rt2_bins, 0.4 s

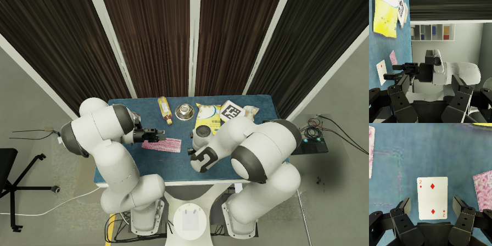R 286 -31 38, 3 0 -100, 17 -99 0, 68. L 332 173 188, 5 -100 0, 0 0 100, 68. Camera -133 39 1189, 48 2 -88, 3 -100 0

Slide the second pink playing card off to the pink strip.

0 128 128 129 128 128 128 52 128 128 128 128 128 128 51
